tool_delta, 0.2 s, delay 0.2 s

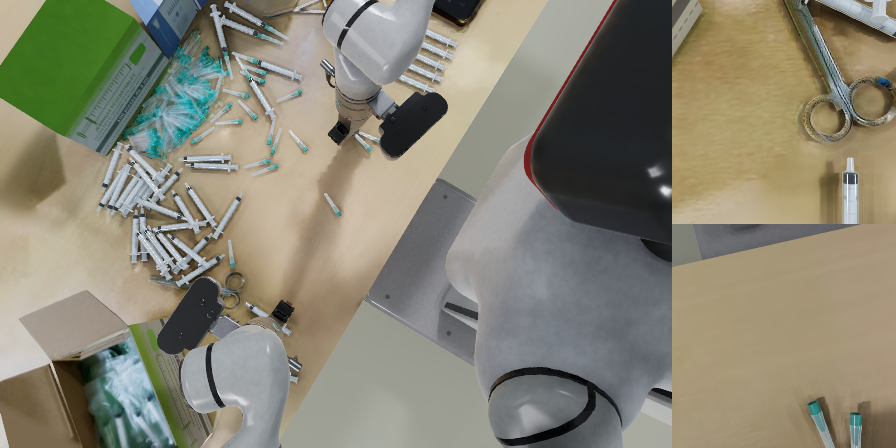R 31 742 219, 0 100 -1, -71 0 -70, 3. L -91 740 -97, 1 100 0, 56 -1 83, 8. Camera 754, 1 100 9, 100 -1 0

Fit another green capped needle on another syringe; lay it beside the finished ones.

R476574468483500483497 L510575472485502494492
